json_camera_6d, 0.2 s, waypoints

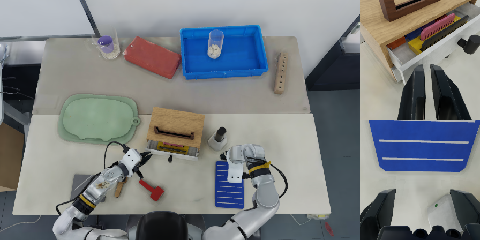R 195 143 1061, 2 19 98, -100 -5 3, 59. L -111 125 1015, 71 -40 59, 64 72 -28, 6. Camera 1085, -1 -35 -94
{"right": {"position": [0.195, 0.143, 1.061], "rotation": [-0.054, 0.981, -0.184, -0.998, -0.050, 0.026], "gripper": 0.059}, "left": {"position": [-0.111, 0.125, 1.015], "rotation": [0.312, -0.571, -0.760, 0.636, 0.719, -0.279], "gripper": 0.006}}

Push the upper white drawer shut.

{"right": {"position": [0.195, 0.143, 1.061], "rotation": [-0.055, 0.981, -0.185, -0.998, -0.051, 0.028], "gripper": 0.060}, "left": {"position": [-0.110, 0.110, 1.023], "rotation": [0.319, -0.574, -0.755, 0.641, 0.717, -0.274], "gripper": 0.006}}
